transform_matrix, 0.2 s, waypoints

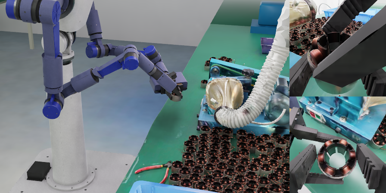R 516 -126 160, 60 38 -71, 53 -85 0, 42. L 516 -121 135, 41 -89 -21, -91 -42 0, 40. Base. Camera 670 -1733 842, -16 90 -40, 98 18 0
right matrix: 0.598 0.531 0.600 0.516 0.374 -0.847 0.377 -0.126 0.708 -0.001 -0.706 0.160; gripper: 0.042
left matrix: 0.084 -0.907 0.412 0.516 -0.192 -0.421 -0.887 -0.121 0.978 -0.005 -0.209 0.135; gripper: 0.040
base: 0.000 0.000 0.000

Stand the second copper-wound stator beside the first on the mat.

right gripper: 0.051
left matrix: 0.083 -0.907 0.413 0.517 -0.196 -0.422 -0.885 -0.120 0.977 -0.007 -0.213 0.133; gripper: 0.000
